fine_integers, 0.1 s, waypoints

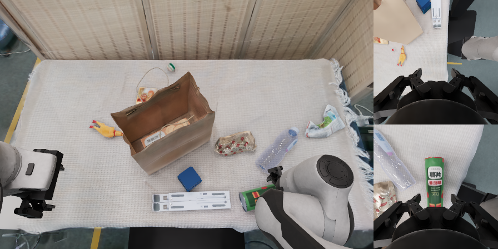R 308 -293 99, -3 1 -100, -96 -26 2, 85. L 280 320 291, -4 -1 -100, -100 -2 4, 85. Camera 216 -14 871, 39 2 -92, 4 -100 -1
30807,-29315,9853,24888,-19008,-403,8464,28006,32013,29100,22203,-21738,-256,8495

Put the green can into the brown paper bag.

30891,-29467,9771,25170,-18863,-32,8495,27947,32043,29038,22199,-21740,-259,8494
